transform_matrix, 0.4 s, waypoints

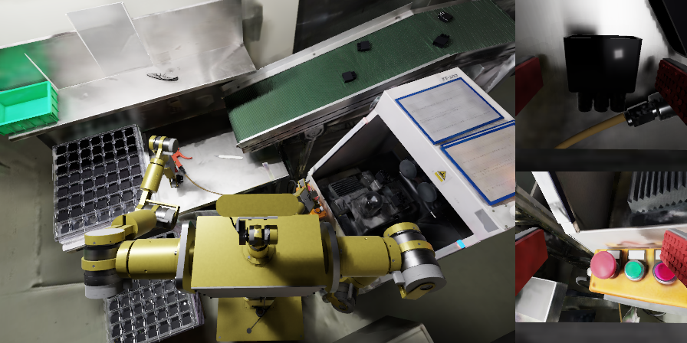R 400 -260 134, 65 -42 -63, -75 -49 -44, 82. L 518 428 23, 1 -1 -100, 98 19 0, 82. Camera -146 -1 1341, 47 0 -88, -1 -100 -1
right matrix: 0.123 -0.751 0.648 0.400 -0.765 -0.488 -0.420 -0.260 0.632 -0.445 -0.635 0.134; gripper: 0.082
left matrix: -0.188 0.982 0.006 0.518 0.982 0.188 -0.008 0.428 -0.009 0.004 -1.000 0.023; gripper: 0.082

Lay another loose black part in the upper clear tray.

right matrix: 0.123 -0.752 0.648 0.400 -0.765 -0.488 -0.421 -0.260 0.633 -0.443 -0.635 0.134; gripper: 0.083
left matrix: -0.180 0.984 0.007 0.519 0.984 0.180 -0.008 0.429 -0.009 0.006 -1.000 0.023; gripper: 0.042
